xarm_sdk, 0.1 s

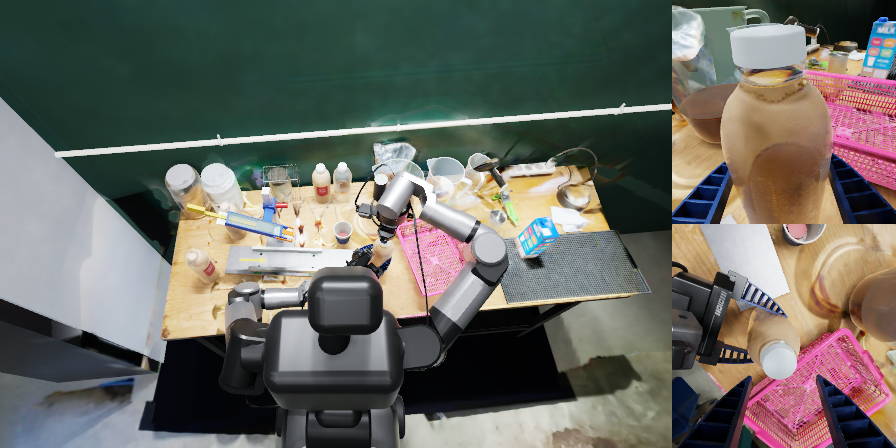R 404 -182 288, 14 1 -99, 91 -39 13, 55. L 402 -176 143, 65 -73 -19, -74 -67 1, 72. Camera -181 -18 1344, 51 1 -86, -1 -100 -2
right.set_servo_cartesian([404.1, -182.0, 287.9, 172.7, -3.6, 67.1])
right.set_gripper_position(460)
left.set_servo_cartesian([402.2, -176.4, 142.5, 176.5, -79.0, -44.7])
left.set_gripper_position(601)

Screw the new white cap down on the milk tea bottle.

right.set_servo_cartesian([404.4, -182.3, 288.1, 172.7, -3.6, 67.2])
right.set_gripper_position(467)
left.set_servo_cartesian([402.5, -180.3, 141.2, 178.9, -79.0, -47.4])
left.set_gripper_position(470)
